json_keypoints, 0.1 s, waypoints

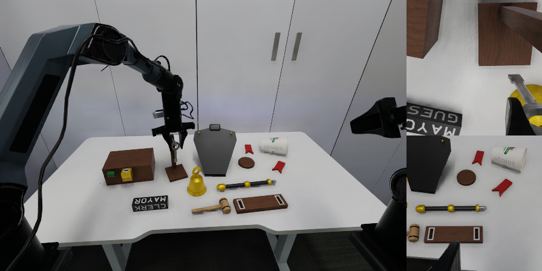R 97 -292 368, 78 9 -62, 11 -99 0, 100. L 404 99 144, 0 0 -100, 33 -94 0, 32. Camera -175 34 505, 87 -5 -48, -6 -100 0
{"right": {"points": [3.8, -302.5, 442.2, 90.5, -232.4, 367.7, 103.8, -351.5, 367.4]}, "left": {"points": [404.3, 99.9, 264.0, 412.7, 75.0, 144.1, 395.7, 124.0, 143.9]}}

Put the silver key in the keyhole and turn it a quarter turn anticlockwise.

{"left": {"points": [398.6, 97.5, 272.4, 401.3, 87.7, 152.4, 394.7, 106.6, 152.3]}}
